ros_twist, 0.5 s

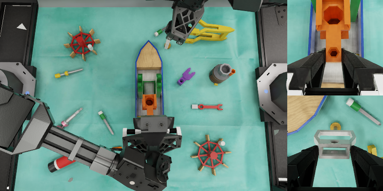R 176 -81 140, 7 23 -97, 94 -33 -1, 39. L -91 -13 90, 70 4 -71, 3 -100 -2, 18. Camera -133 2 687, 19 1 -98, 1 -100 -1

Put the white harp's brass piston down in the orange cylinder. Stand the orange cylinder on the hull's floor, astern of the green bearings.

right_twist: {linear: {x: 0.000, y: 0.000, z: 0.000}, angular: {x: 0.00, y: 0.00, z: 0.00}}
right_gripper: {position: 0.023}
left_twist: {linear: {x: 0.000, y: 0.000, z: -0.045}, angular: {x: 0.00, y: 0.00, z: 0.00}}
left_gripper: {position: 0.003}
